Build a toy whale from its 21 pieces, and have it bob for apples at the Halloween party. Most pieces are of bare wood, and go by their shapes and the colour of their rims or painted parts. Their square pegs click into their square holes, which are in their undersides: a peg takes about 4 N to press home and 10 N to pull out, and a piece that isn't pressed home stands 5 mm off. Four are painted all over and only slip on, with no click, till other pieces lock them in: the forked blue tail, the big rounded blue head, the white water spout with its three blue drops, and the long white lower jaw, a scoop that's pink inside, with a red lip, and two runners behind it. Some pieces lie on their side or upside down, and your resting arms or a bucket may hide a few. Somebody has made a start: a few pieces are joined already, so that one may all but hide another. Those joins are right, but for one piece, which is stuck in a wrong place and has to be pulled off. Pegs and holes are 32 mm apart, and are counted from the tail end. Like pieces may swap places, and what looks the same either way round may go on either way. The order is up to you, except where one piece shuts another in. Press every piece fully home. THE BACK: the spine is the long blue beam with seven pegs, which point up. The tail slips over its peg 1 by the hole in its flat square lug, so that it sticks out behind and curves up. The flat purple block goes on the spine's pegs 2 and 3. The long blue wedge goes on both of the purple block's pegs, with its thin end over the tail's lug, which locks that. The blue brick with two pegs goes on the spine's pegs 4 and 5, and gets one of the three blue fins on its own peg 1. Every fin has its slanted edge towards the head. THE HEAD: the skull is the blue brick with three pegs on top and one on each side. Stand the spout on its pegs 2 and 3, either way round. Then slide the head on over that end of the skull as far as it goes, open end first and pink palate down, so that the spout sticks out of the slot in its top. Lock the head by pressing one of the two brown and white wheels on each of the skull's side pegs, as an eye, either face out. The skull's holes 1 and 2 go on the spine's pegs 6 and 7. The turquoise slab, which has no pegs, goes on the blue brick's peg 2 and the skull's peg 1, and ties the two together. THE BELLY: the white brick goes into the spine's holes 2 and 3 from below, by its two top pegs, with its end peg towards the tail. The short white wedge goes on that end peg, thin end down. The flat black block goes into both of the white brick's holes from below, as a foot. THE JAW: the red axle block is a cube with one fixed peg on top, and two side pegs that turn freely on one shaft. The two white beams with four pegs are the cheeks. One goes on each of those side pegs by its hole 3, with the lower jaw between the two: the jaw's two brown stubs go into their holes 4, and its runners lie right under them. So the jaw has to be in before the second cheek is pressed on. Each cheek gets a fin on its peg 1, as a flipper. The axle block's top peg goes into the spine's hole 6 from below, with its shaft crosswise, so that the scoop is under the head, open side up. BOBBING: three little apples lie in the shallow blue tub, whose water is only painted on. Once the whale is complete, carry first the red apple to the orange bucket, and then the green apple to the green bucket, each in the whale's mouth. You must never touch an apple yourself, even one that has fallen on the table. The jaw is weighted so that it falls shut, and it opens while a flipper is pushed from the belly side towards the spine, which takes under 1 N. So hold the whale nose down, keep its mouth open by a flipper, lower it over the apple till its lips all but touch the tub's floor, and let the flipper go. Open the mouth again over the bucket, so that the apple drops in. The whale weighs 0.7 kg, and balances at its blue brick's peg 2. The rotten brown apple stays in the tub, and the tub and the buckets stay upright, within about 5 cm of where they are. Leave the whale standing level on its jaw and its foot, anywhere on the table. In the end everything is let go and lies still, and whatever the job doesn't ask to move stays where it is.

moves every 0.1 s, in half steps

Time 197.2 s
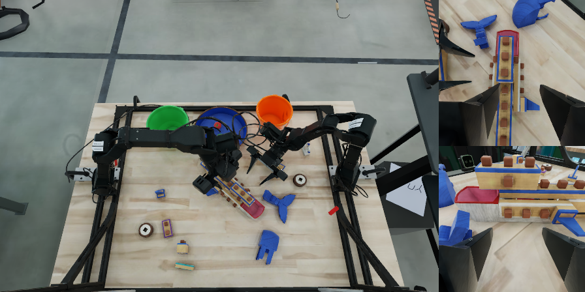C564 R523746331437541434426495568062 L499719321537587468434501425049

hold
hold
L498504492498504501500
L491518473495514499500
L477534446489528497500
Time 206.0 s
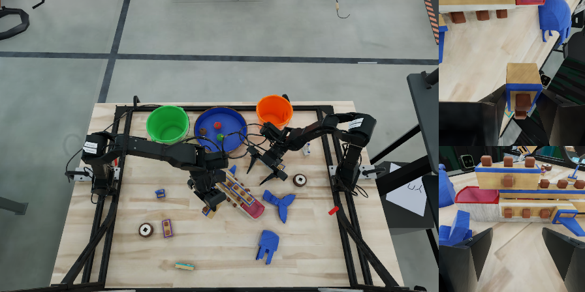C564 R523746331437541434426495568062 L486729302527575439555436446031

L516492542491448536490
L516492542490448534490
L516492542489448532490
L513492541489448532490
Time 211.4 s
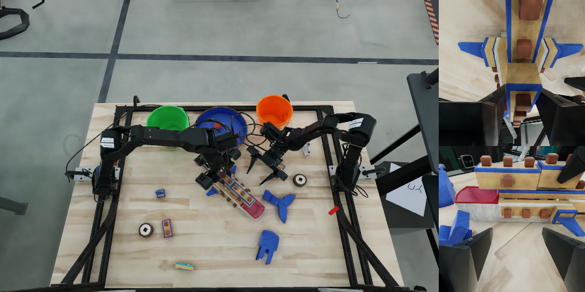C564 R523746331437541434426495568062 L498735327537586464568502573031

L494512501500500504490
L493516500
L493516500500500504490
L491518501501500506490
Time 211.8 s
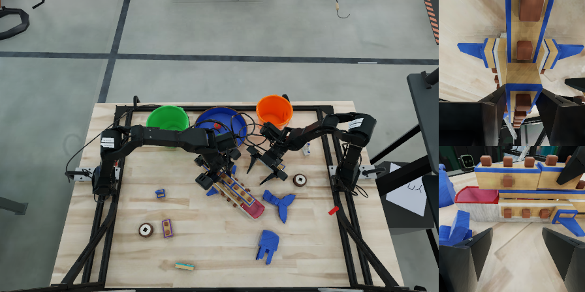C564 R523746331437541434426495568062 L498736327537586464568502573031

L490520499500500507490
L491518501500498507490
L489518502500498507490
L491520501501500506490
L488524500500500507490
L487526501500500507490
L500500500500500500490
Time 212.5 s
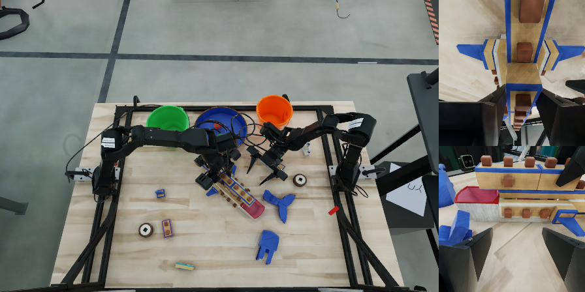C564 R523746331437541434426495568062 L498737327536586464568502573031

L500500500
L496510500
L494512501
L494512501
L497504499498500501519
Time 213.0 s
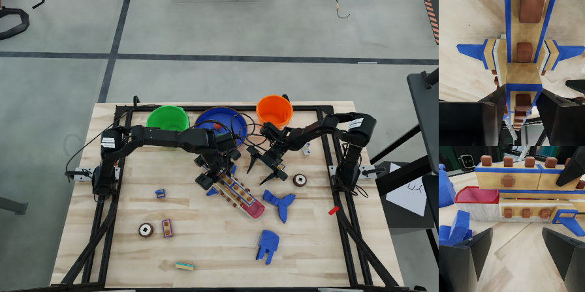C564 R523746331437541434426495568062 L498737327536586464568502573032

L501500497499500498519
L498492501500500500515
L494482506
L491476508
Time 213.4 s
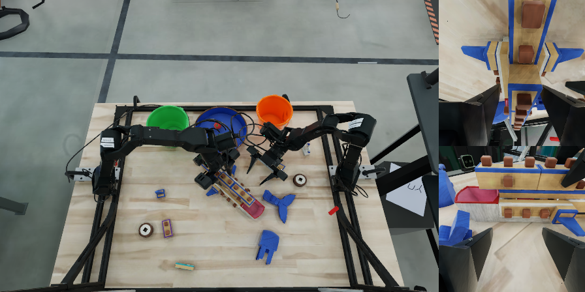C564 R523746331437541434426495568062 L497735328535587465568503573049

L490476511
L490476511
L489476509
L491456505
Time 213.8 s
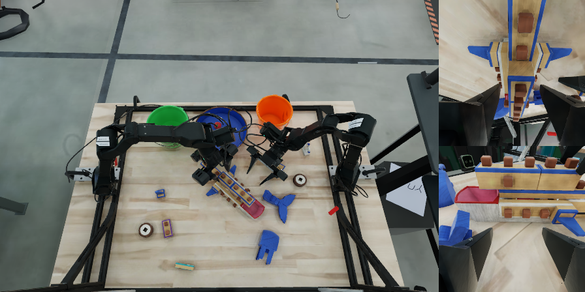C564 R523746331437541434426495568062 L495730330535587465568503574049

L497436502
L499424498499500498531
L499424498500500500531
L500456500500500500520
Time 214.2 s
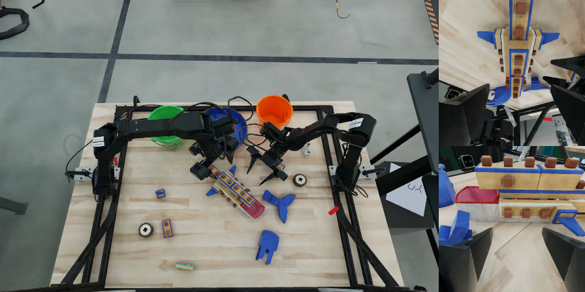C564 R523746331437541434426495568062 L495716330535587465568502574078

L499484498
hold
hold
hold
L500512477498508501500
